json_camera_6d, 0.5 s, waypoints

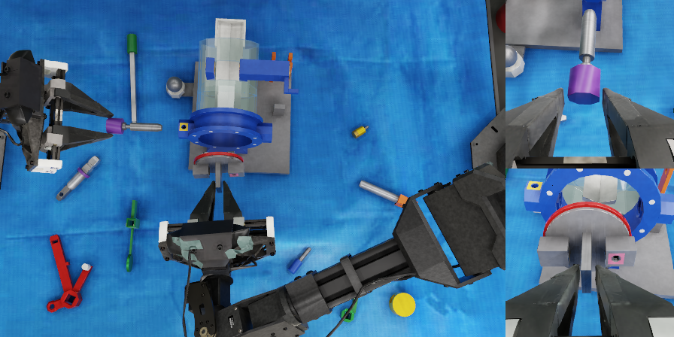R -48 29 704, -3 -82 57, 100 -6 -2, 7. L -216 -63 725, 84 10 53, 2 98 -21, 22. Camera 809, 2 -21 -98
{"right": {"position": [-0.048, 0.029, 0.704], "rotation": [-0.052, -0.566, -0.823, 0.998, -0.055, -0.025], "gripper": 0.007}, "left": {"position": [-0.216, -0.063, 0.725], "rotation": [0.542, -0.189, -0.819, 0.020, 0.977, -0.212], "gripper": 0.022}}

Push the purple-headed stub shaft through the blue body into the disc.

{"right": {"position": [-0.040, 0.011, 0.714], "rotation": [0.031, -0.452, -0.892, 0.999, 0.029, 0.020], "gripper": 0.000}, "left": {"position": [-0.216, -0.063, 0.725], "rotation": [0.542, -0.188, -0.819, 0.020, 0.977, -0.212], "gripper": 0.000}}
